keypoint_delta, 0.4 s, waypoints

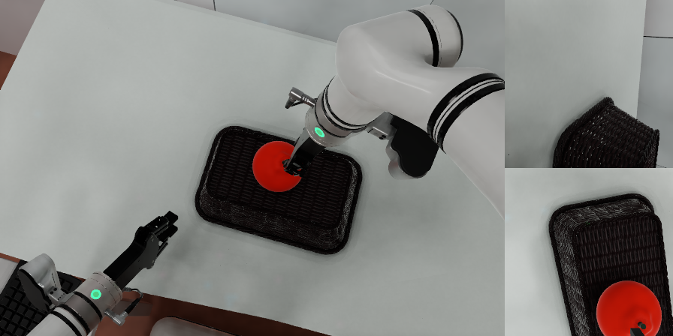R 63 665 218, -17 98 6, -44 -2 -90, 29. L -136 804 142, 53 45 72, 13 -88 45, 24. Camera 914, 0 96 29, 100 0 0

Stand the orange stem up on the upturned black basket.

R501487501503500502500499493 L500499500500505498502497502
